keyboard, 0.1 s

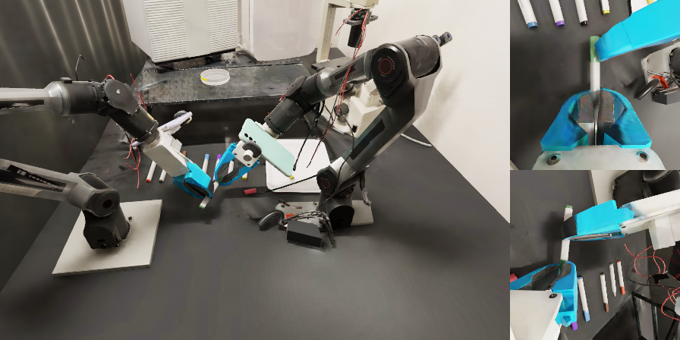R -96 513 604, -68 72 -13, -73 -64 24, 9. L -123 512 548, 54 84 5, 82 -52 -24, 10. Camera 569, -1 62 78, 100 1 0

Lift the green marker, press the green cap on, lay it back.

R> a1 r2 s7 k1 q1 z11 L> d2 r3 w5 i1 x10
